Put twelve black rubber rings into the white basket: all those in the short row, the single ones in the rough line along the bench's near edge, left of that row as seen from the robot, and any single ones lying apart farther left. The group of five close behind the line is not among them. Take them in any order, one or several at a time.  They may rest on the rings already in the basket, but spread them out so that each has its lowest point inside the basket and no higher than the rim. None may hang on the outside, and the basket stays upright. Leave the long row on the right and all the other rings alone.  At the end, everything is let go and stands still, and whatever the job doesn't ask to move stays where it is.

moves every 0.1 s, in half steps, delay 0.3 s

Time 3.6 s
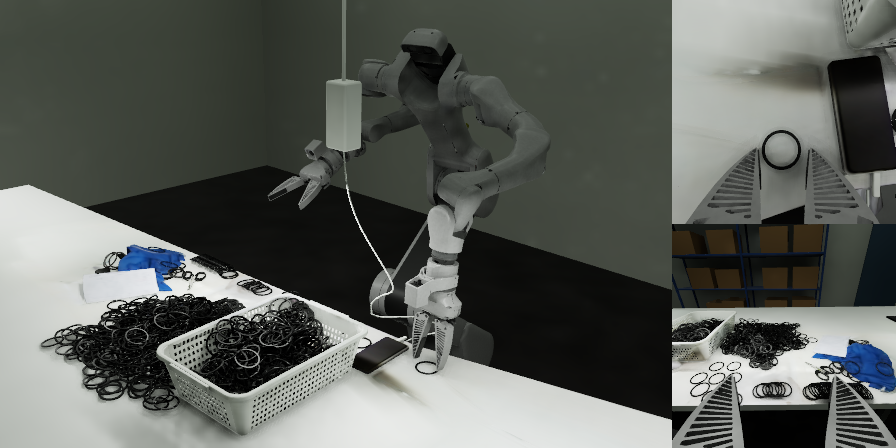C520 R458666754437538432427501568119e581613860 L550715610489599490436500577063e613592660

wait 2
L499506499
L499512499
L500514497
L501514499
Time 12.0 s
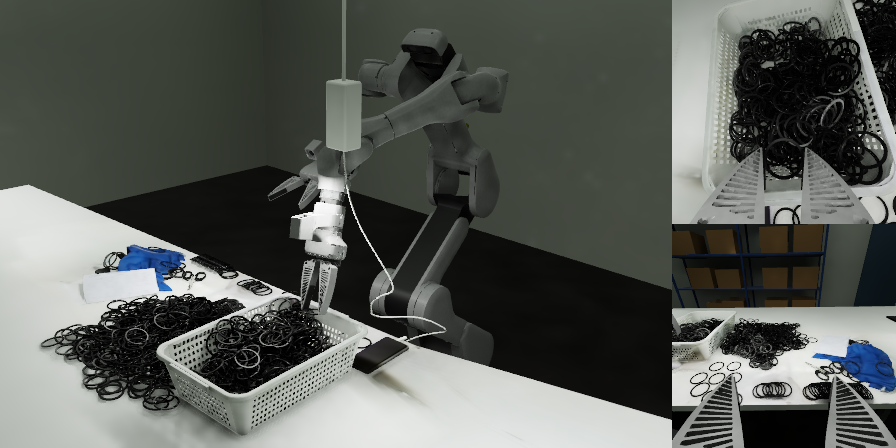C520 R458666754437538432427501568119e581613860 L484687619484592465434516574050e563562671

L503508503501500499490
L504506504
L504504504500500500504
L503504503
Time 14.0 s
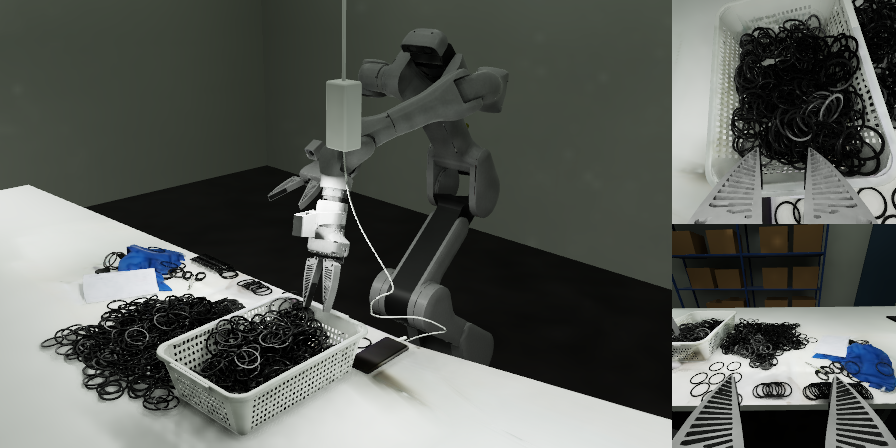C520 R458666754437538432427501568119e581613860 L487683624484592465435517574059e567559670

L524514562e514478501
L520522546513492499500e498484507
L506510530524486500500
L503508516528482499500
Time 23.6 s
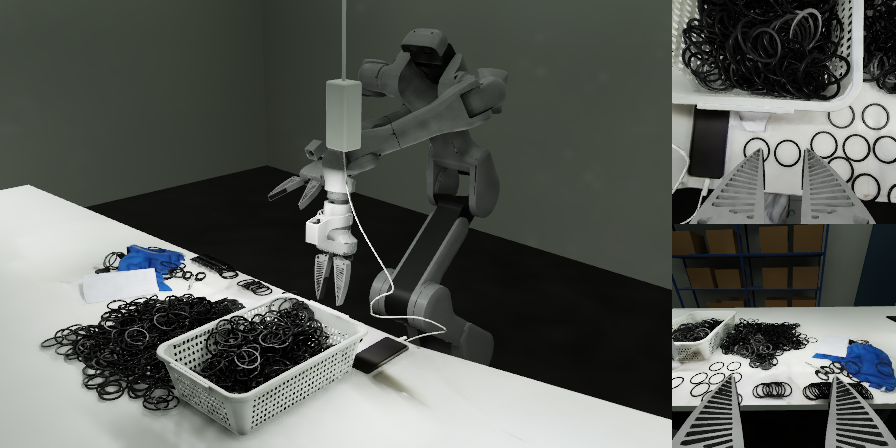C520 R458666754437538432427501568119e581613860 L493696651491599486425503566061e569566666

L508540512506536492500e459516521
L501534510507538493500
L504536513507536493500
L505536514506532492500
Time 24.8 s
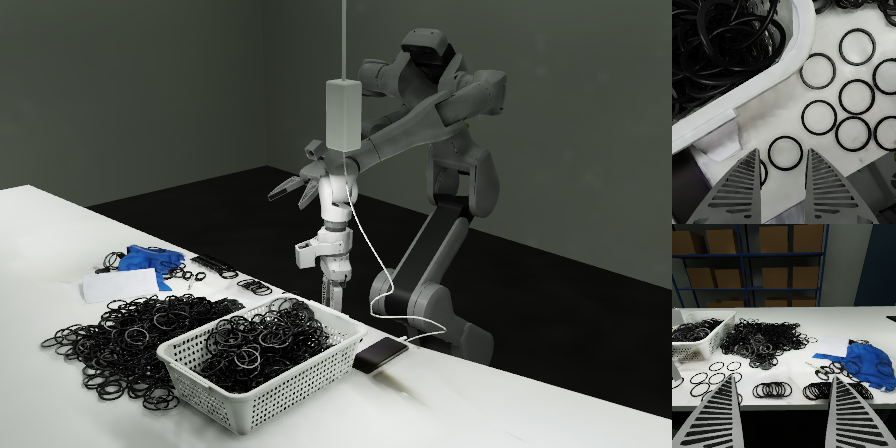C520 R458666754437538432427501568119e581613860 L495712655495600498471500596062e555574674

L503512503501502499500
L501508501e488500511
L501506501
L490498504
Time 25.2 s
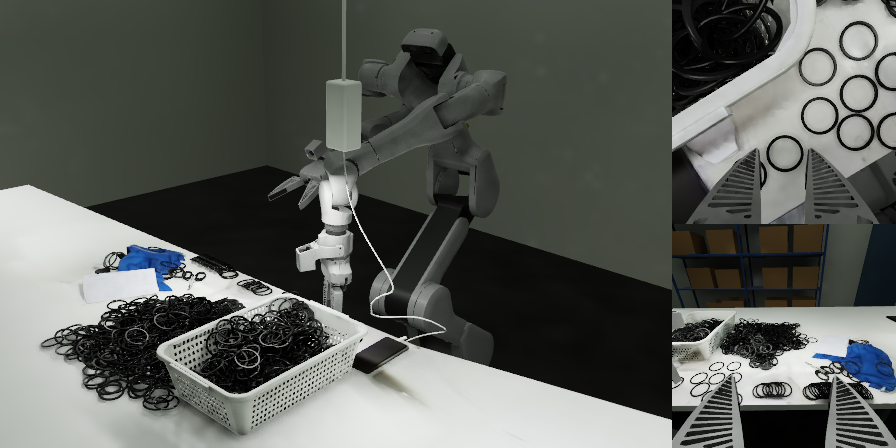C520 R458666754437538432427501568119e581613860 L495714655496600499473500596062e554575675

L491498505
L494500505
L497502503
hold
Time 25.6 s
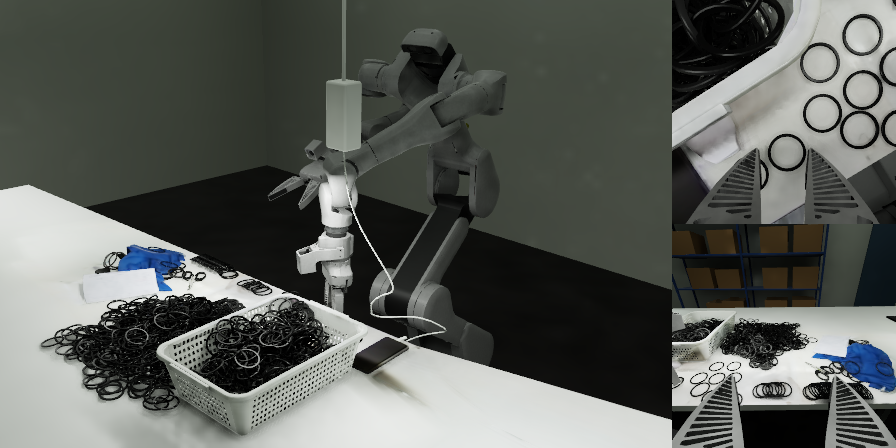C520 R458666754437538432427501568119e581613860 L496715654497600499474500596062e553576676

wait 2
L500506503
L500510503
L500512503
L503512503
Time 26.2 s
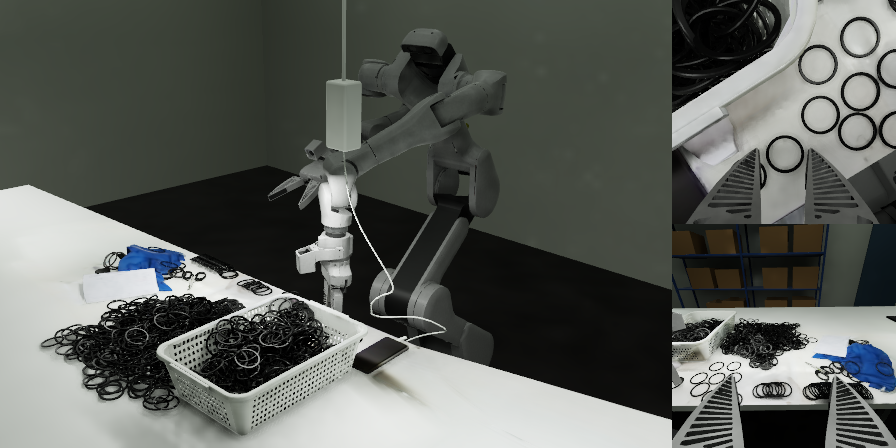C520 R458666754437538432427501568119e581613860 L495715655496600499474500596062e553576676

L503510503
L503510500499500499496
L504512499
L503508500
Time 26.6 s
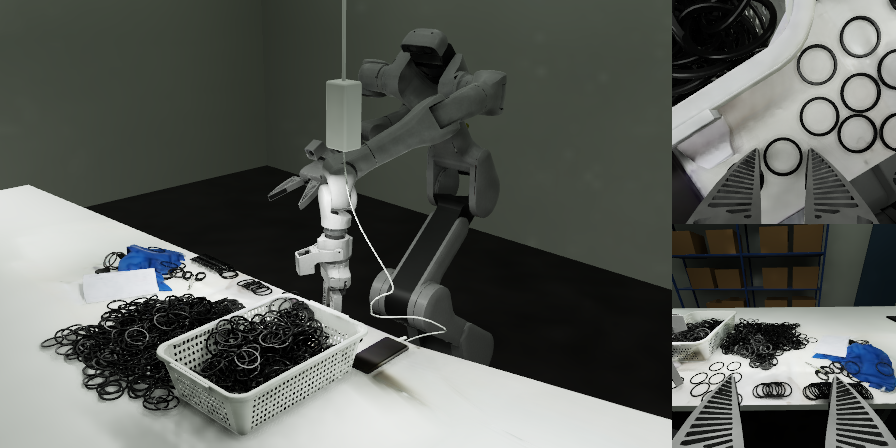C520 R458666754437538432427501568119e581613860 L495716655496600499473499596062e552577677

L501504499
hold
L504502499
L504502499
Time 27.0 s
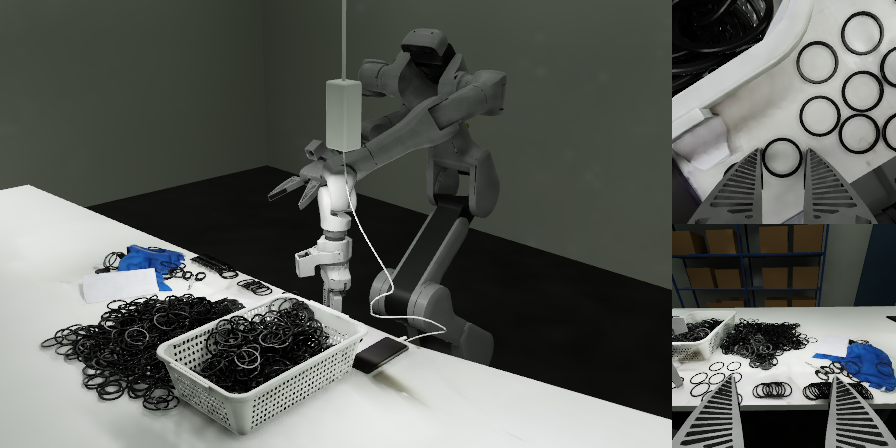C520 R458666754437538432427501568119e581613860 L495718655496600499473500596058e552578677

L504502499
L504502499
L503502500
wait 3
L501500499500500500486
L501500499500500500486
L500500500500502500494
L500500500500502500494
L500500500500500500494
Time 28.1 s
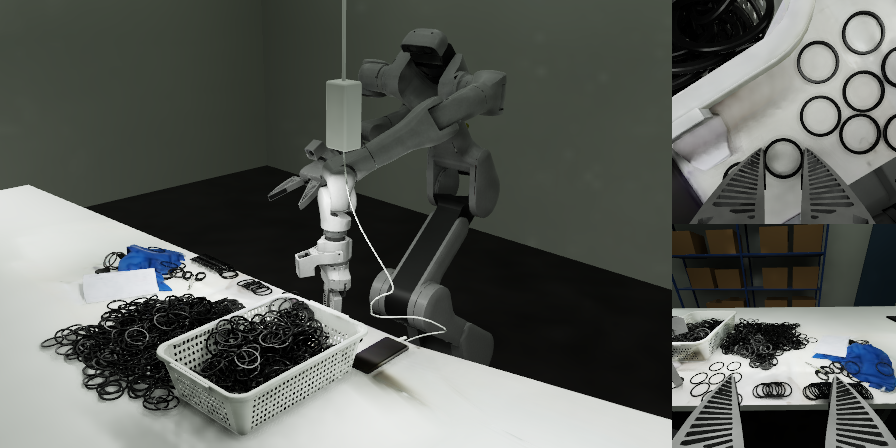C520 R458666754437538432427501568119e581613860 L495718655496600499473500596050e552578677

L499482499499500501504
L499464499
L492430494497492506500
L494410487491484508500
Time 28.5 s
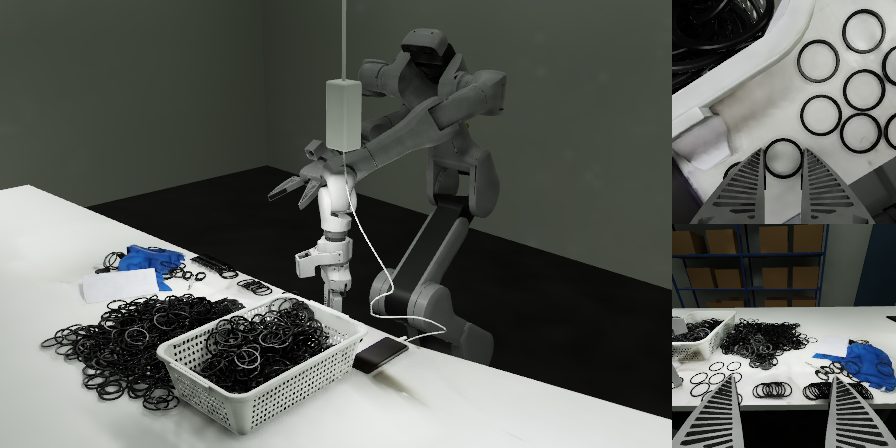C520 R458666754437538432427501568119e581613860 L496717655497600498474501597050e553576676

L490396474485480511500
L485388465485478513500
L476390452484476515500
L473396441482474516500e546454488
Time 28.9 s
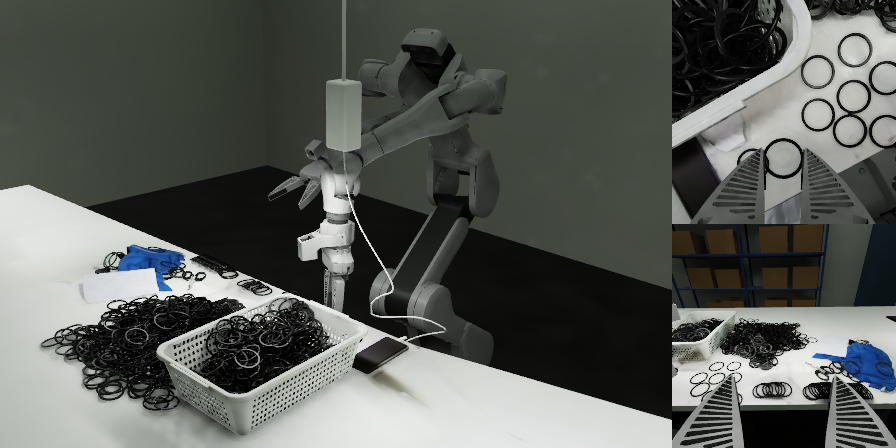C520 R458666754437538432427501568119e581613860 L496703654494599492465505594050e560567672

L472418433482476513500e529472493
L474442432487478512500
L474464435490482509500
L476476435491484508500
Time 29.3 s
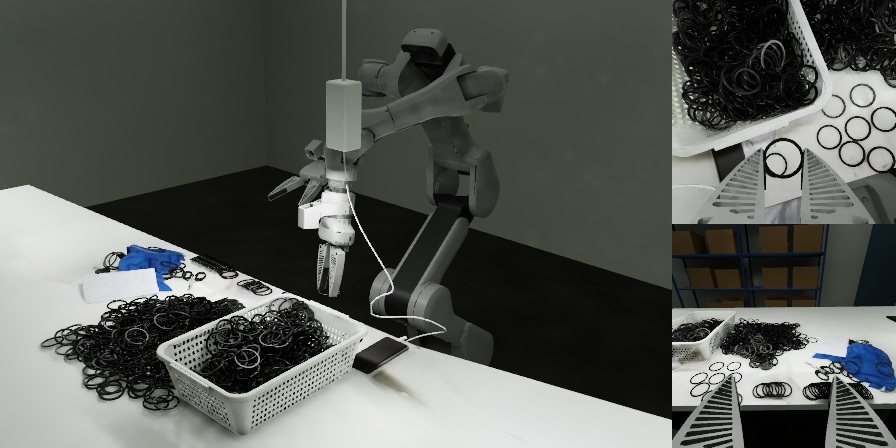C520 R458666754437538432427501568119e581613860 L491684642487597478450513585050e568557669

L478492439491486508500
L479506441493488507500
L488508463496494504500e481502509
L490516474497496503500e481504509
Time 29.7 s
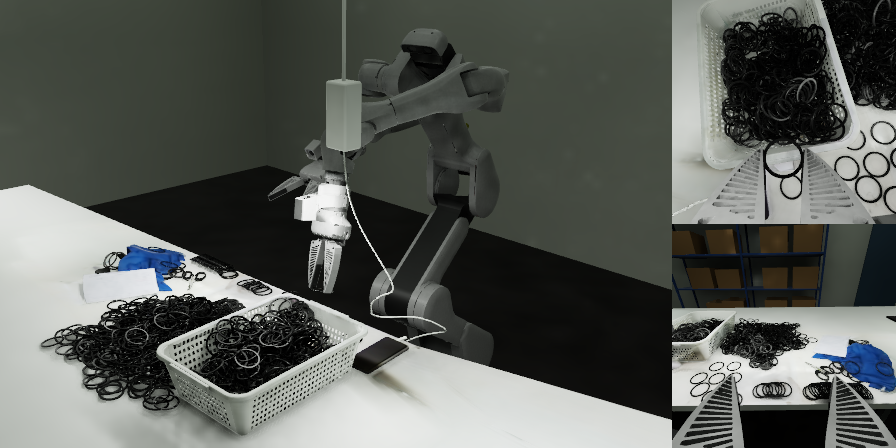C520 R458666754437538432427501568119e581613860 L487679629485594470439515578050e568556670

L483514472496496504500
L486520472497496503500
L494516484
L496516490
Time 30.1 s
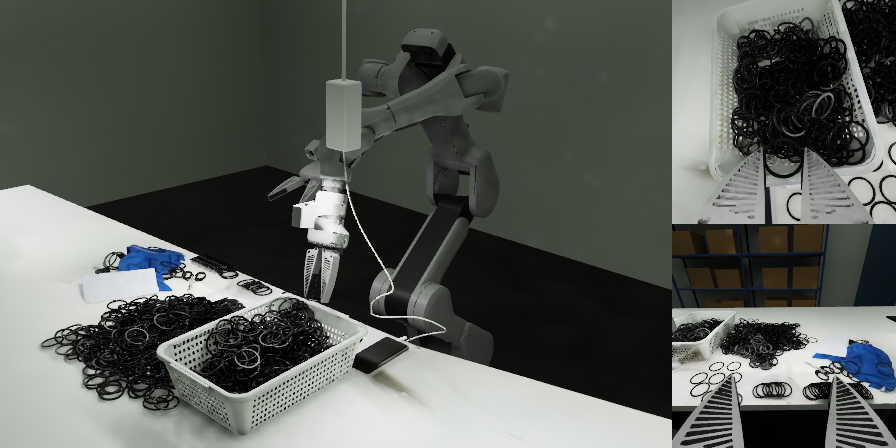C520 R458666754437538432427501568119e581613860 L485681622484593467436516575050e565558671

L496518490
L499520490
L499516493
L499512496
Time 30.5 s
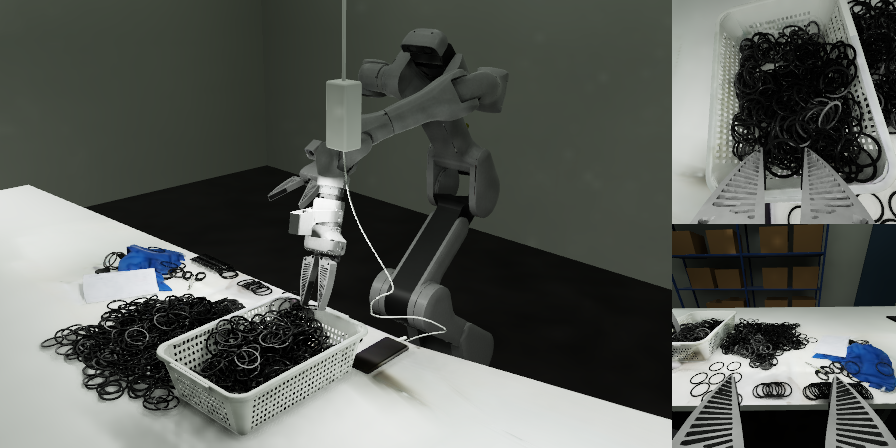C520 R458666754437538432427501568119e581613860 L484685618484592465434516574050e562561671

L499510496
L500510497
L500512497
L497512497
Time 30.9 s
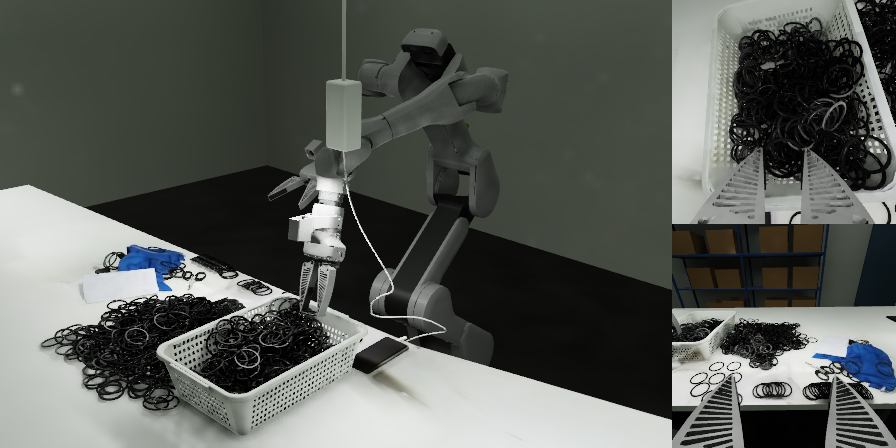C520 R458666754437538432427501568119e581613860 L483687617484592465434516574050e561563672

L499508499
hold
hold
hold
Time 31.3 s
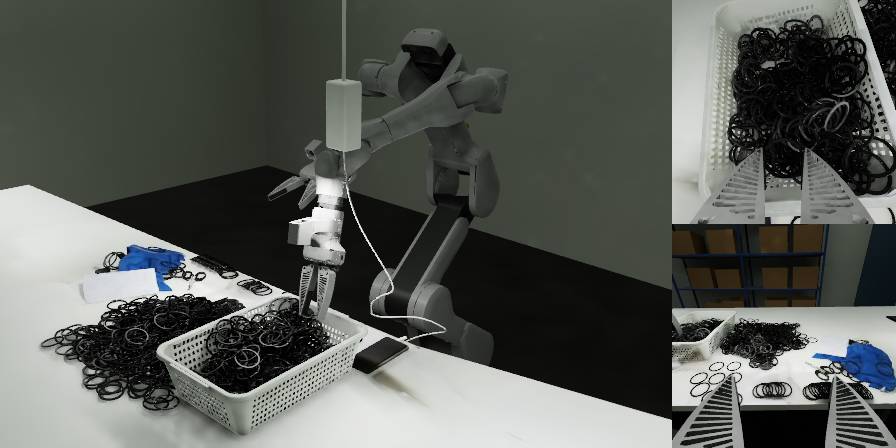C520 R458666754437538432427501568119e581613860 L483689617484593465434516574050e560565672

hold
L500490503500500500514
L503478506500500500509
L510466529501498501505
L516460550504494502500
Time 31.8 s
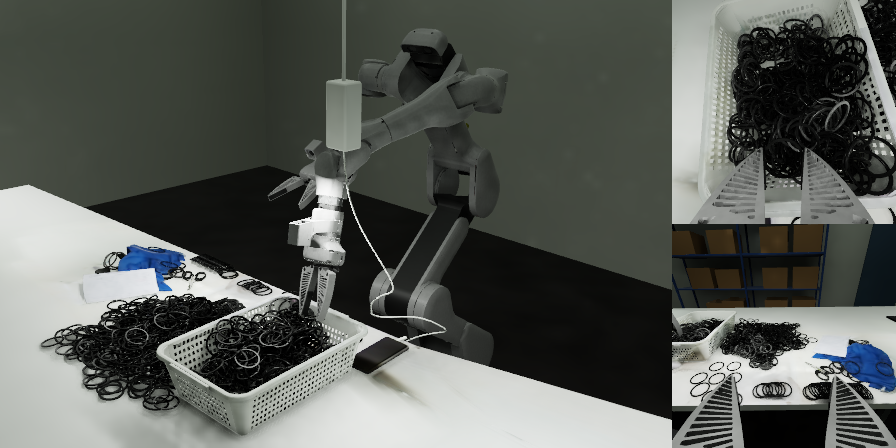C520 R458666754437538432427501568119e581613860 L483689617484592465435517574053e561564672

L511464542506494503500
L512474540506494503505
L519480551507492502505
L524494556510490502500
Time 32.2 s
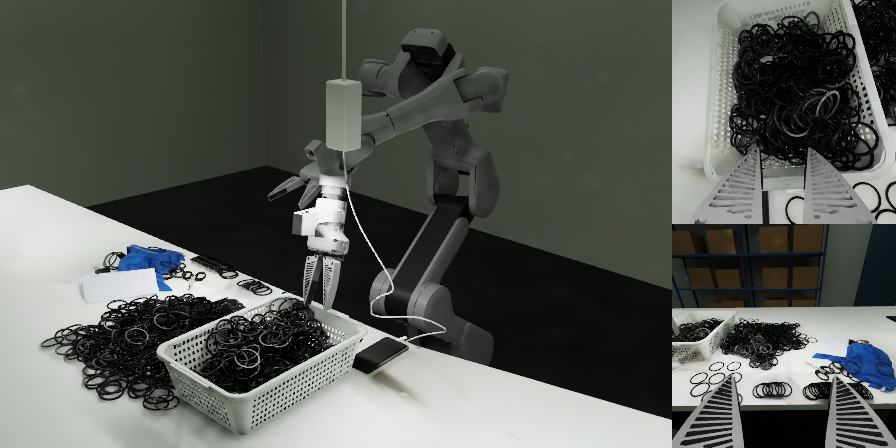C520 R458666754437538432427501568119e581613860 L487684624485593467434516573058e566559670

L527508554510488502500
L532524547510488502500e519488497
L533534543511490501500e513492496
L525532534510490502500
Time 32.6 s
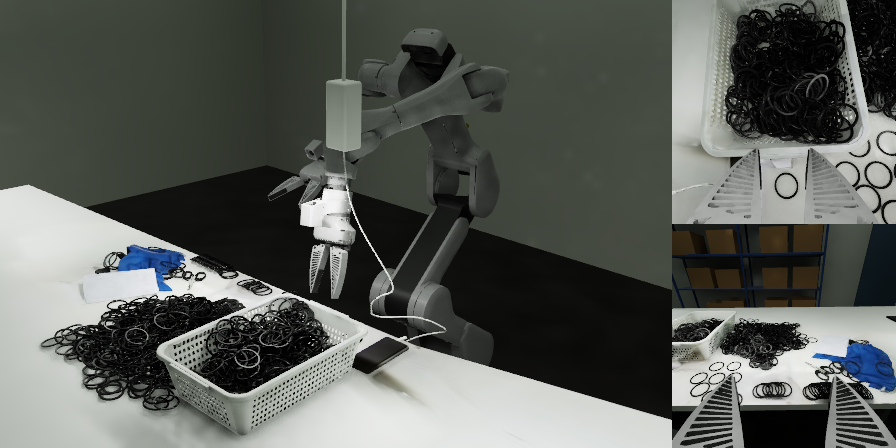C520 R458666754437538432427501568119e581613860 L492683635487595471429511570062e571556668

L528542528510488502500
L533556524511488501500
L532560520511488501500
L528562513511488501500
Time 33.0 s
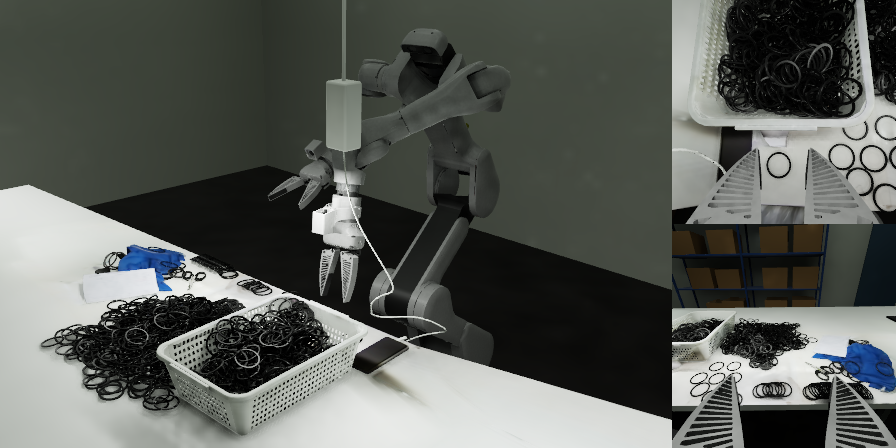C520 R458666754437538432427501568119e581613860 L498691642489597477425507566062e574557666

L522560507511490501500
L516540499507492499500
L511532498504494499500
L507532499506496500500
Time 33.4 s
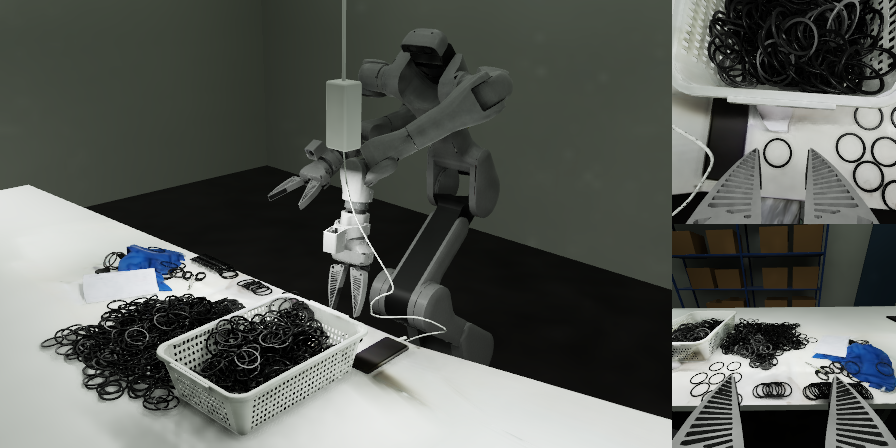C520 R458666754437538432427501568119e581613860 L503703645490598483421502561062e576563664

L507532499506496500500
L509526498
L506520497
L503516497
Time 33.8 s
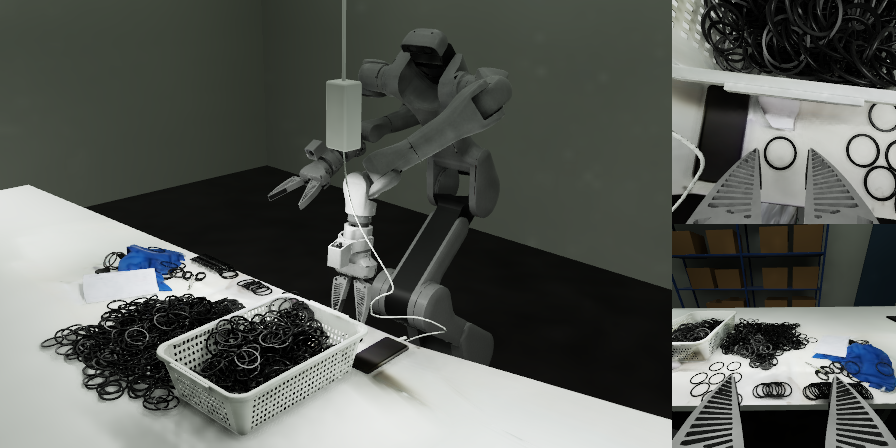C520 R458666754437538432427501568119e581613860 L505709644490599486419500558062e575567664

L500512497500498500500
L500512497
L499510496
L497510497
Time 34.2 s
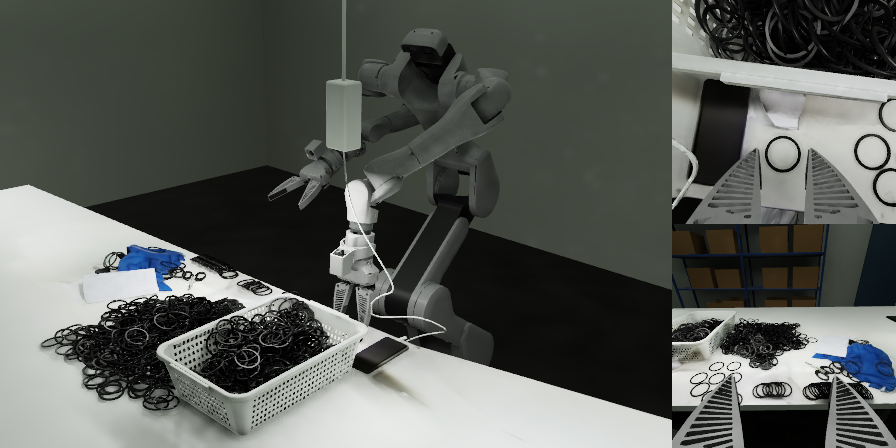C520 R458666754437538432427501568119e581613860 L506712644491599487418500558062e574569663

L499510496
L499506496e506512497
L499502496e507510496
L503502497
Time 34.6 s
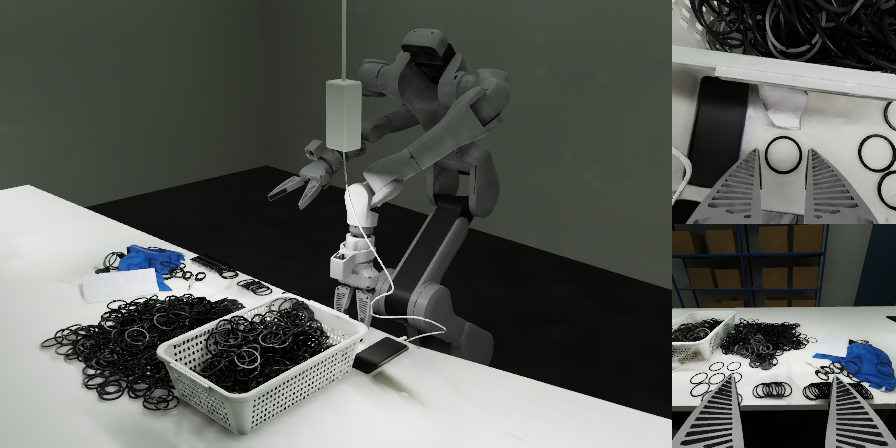C520 R458666754437538432427501568119e581613860 L506715644491599487418500558062e574571663

hold
hold
hold
hold
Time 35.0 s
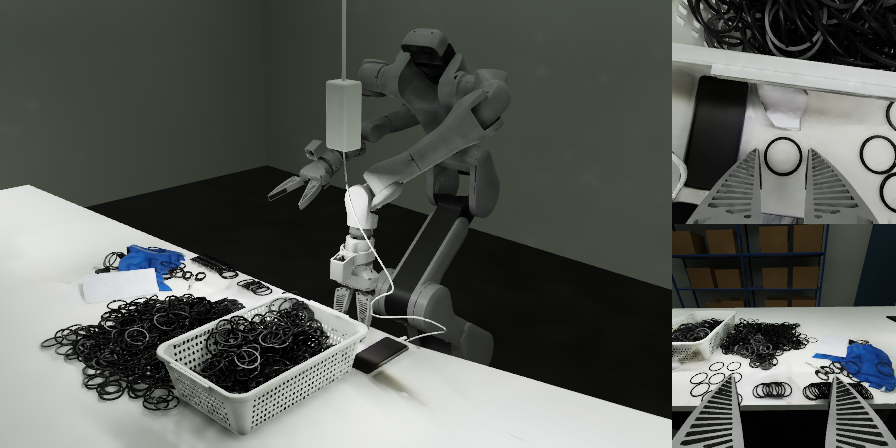C520 R458666754437538432427501568119e581613860 L506715644491599487418500557062e574572663

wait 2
L500504500
L499510499
L499512499
L497510503
L498510504501500501496
L497510503
L499506501
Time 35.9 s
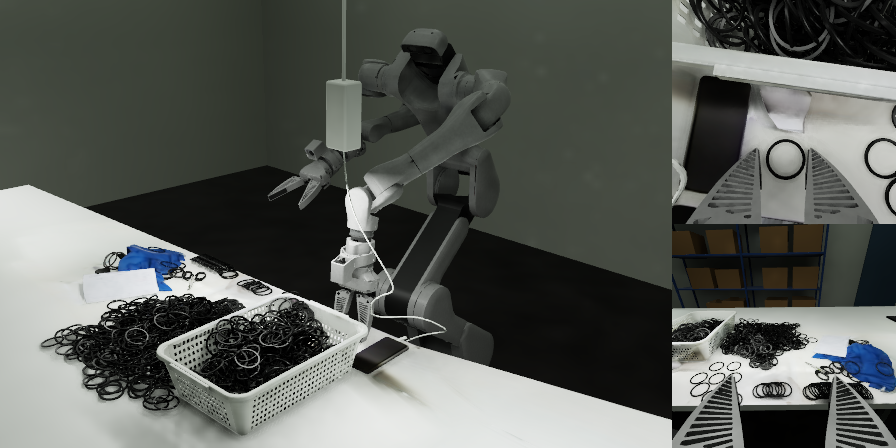C520 R458666754437538432427501568119e581613860 L506717643491599486418500557062e574573663

hold
hold
hold
hold
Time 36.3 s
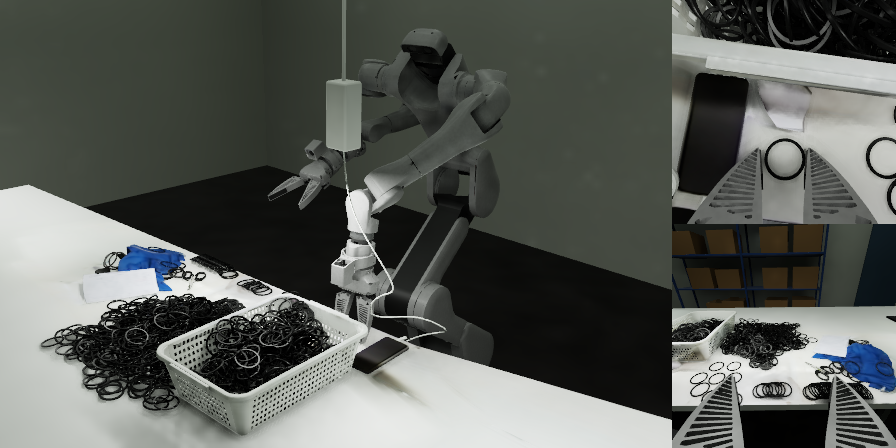C520 R458666754437538432427501568119e581613860 L506718643490599487418500557058e574574663

L497500500500500500485
L499500499500500500485
L500500500500500500494
L501500501500500500495
L500500500500500500495
L501482504500500500505
L504464510
L506436522496504501500
L507416534493506501500
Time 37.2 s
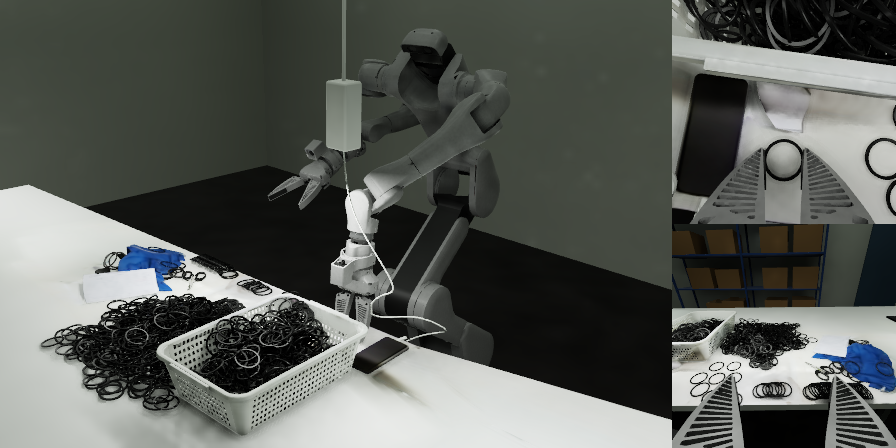C520 R458666754437538432427501568119e581613860 L506717644491599487418500558049e575572663

L486400518490508501500
L466392495489510502500
L446400468486512502500
L439414453487514501500
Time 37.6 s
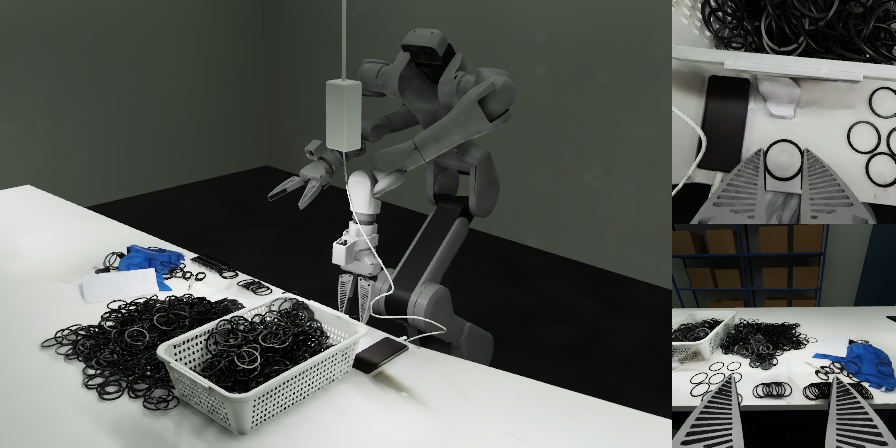C520 R458666754437538432427501568119e581613860 L507703648490598483421503561049e579564663

L439432444487512501500
L442444445489512499500
L450456448490512501500e455482527
L456464451492510500500
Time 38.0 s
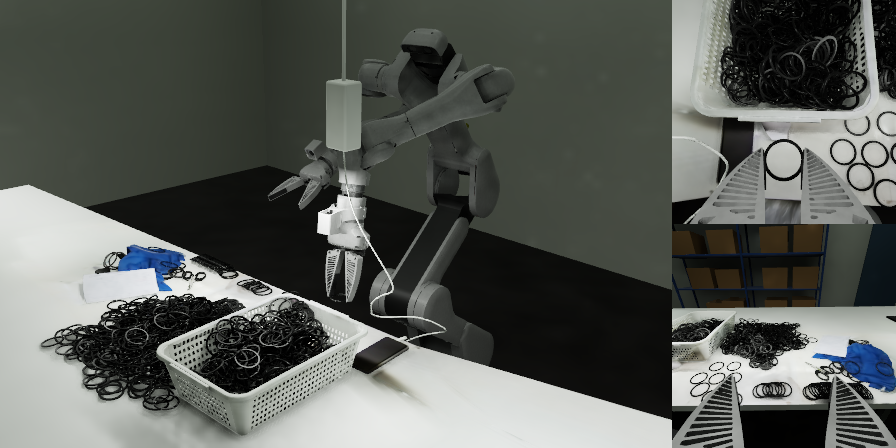C520 R458666754437538432427501568119e581613860 L497686640488596475426508567049e576556666

L459470445492508500500
L460480447492508500500
L479494471494504500500
L488514481497504500500
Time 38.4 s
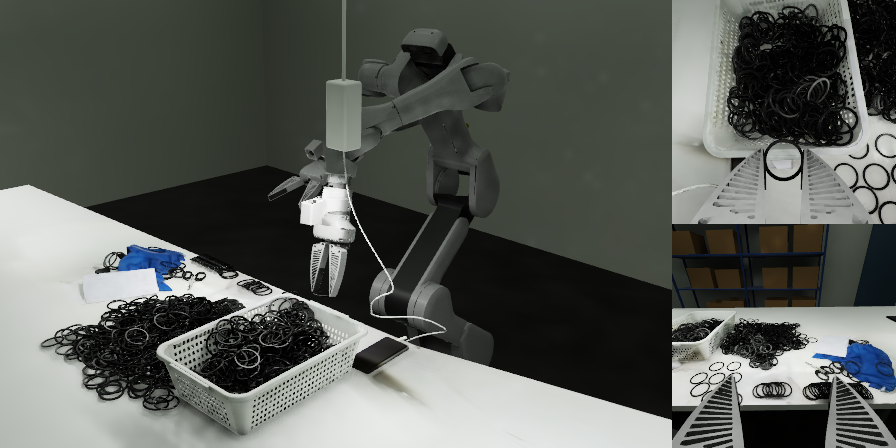C520 R458666754437538432427501568119e581613860 L487679628485594469431512571049e568554670

L490526474497506500500
L493528474
L498518489
L502518496499502499500
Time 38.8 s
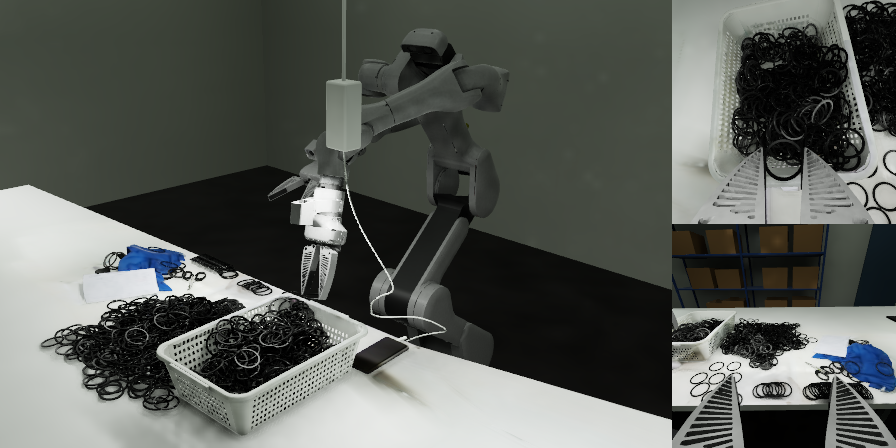C520 R458666754437538432427501568119e581613860 L484680621484593466433515573049e563557672

L503520497
L503520497
L501516499
L500514497499500501500
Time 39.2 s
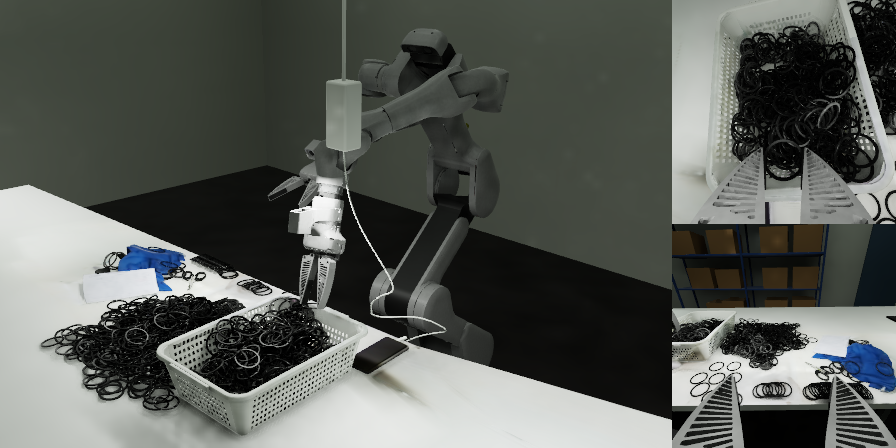C520 R458666754437538432427501568119e581613860 L484684619484593466434516573049e561560673

L499510496
L500510500
L501510499
L500512497
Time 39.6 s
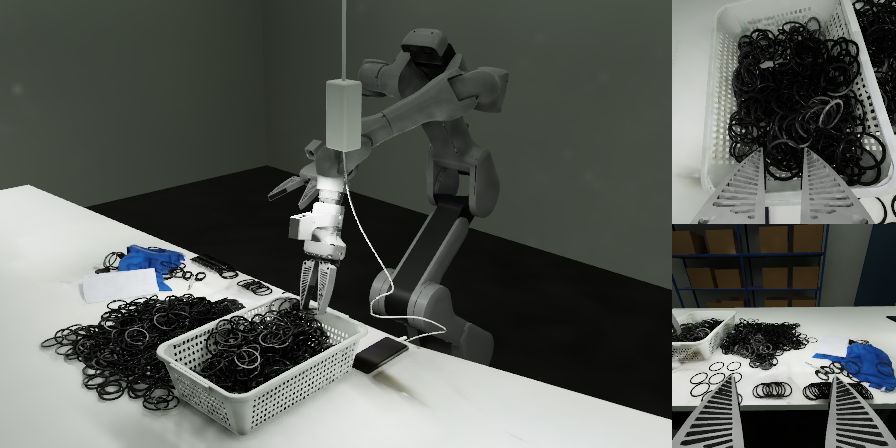C520 R458666754437538432427501568119e581613860 L484687619484592466434516574049e561561672

L500508497
hold
hold
hold
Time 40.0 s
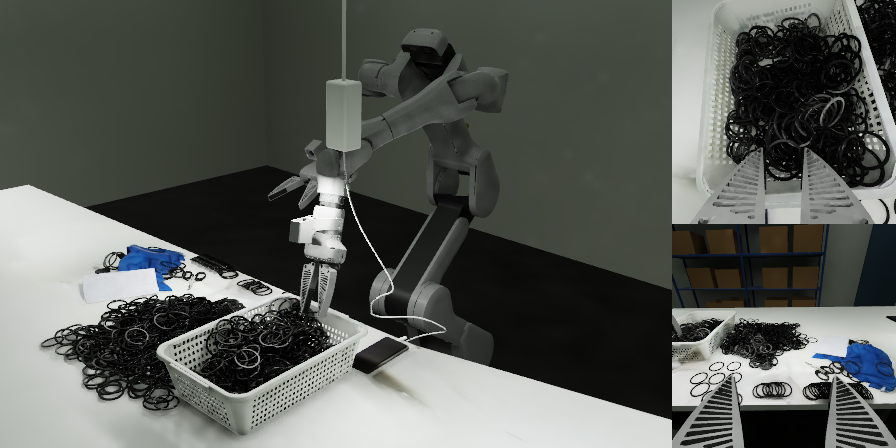C520 R458666754437538432427501568119e581613860 L484689619484593466434516574049e561562672

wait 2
L500490503500500500514
L500478506500500500509
L498452537501500499505
L494432568507498499500
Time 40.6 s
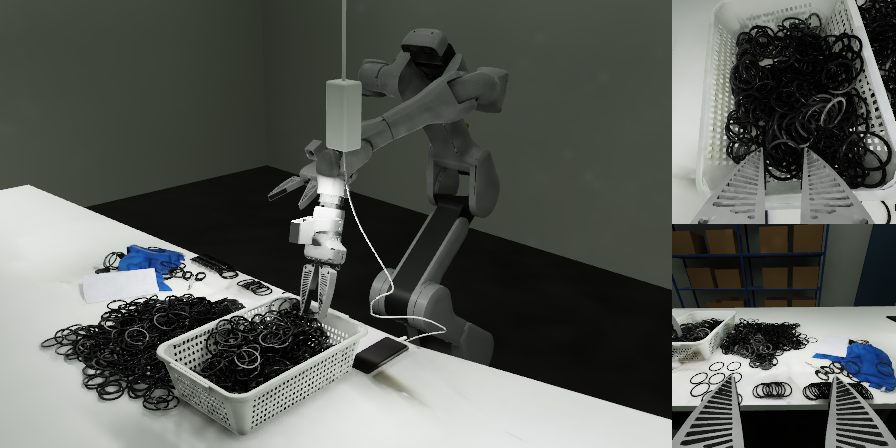C520 R458666754437538432427501568119e581613860 L484689619484592466434516574053e561561672

L491436573510496499500
L494450565509496498500
L497468551506498497500
L496492555507498499500
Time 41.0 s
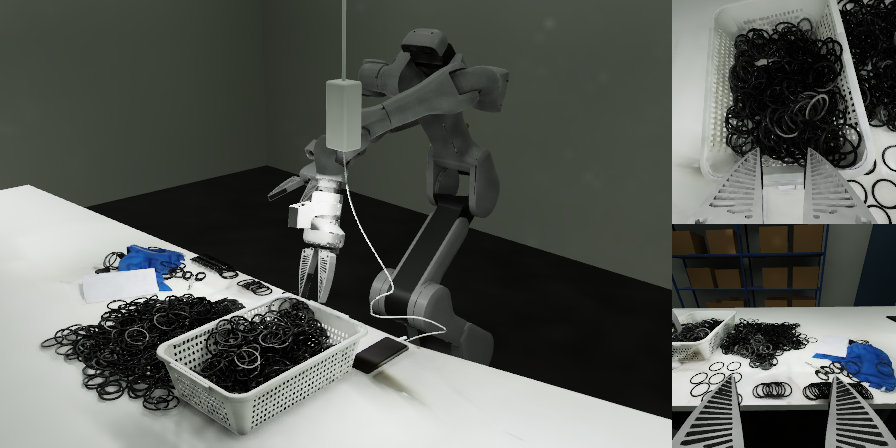C520 R458666754437538432427501568119e581613860 L483679629485594468433514573058e563556673

L494510565510496499500
L494528565511496498500
L495542561512496495500
L496550558512494495500
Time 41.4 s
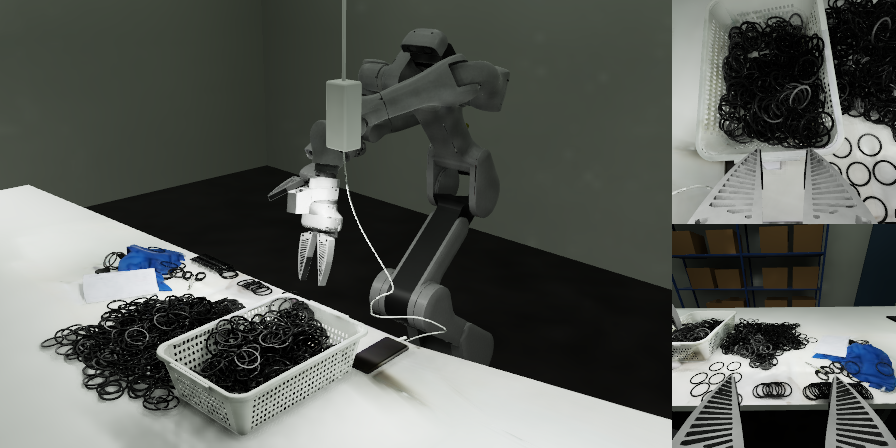C520 R458666754437538432427501568119e581613860 L482676639487595473431512572058e562554674

L494550556511494498500
L497550556511494498500
L497550559513494496500
L496552558513496496500
